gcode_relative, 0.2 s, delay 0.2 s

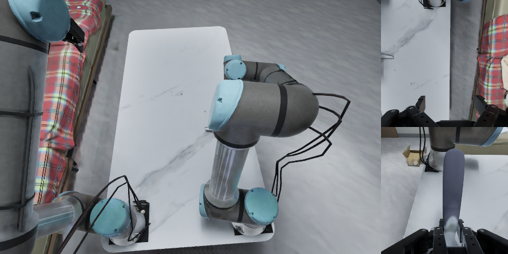R 368 -231 104, -66 0 -75, 0 100 0, 25. L 378 306 568, 29 0 -96, 0 100 0, 88. Camera -138 -11 961, 52 -3 -85, -7 -100 -1

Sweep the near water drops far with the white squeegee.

T1 G91 G1 X12.2 Y0.0 Z-0.8 A0.0 B0.0 C0.0 S0.5
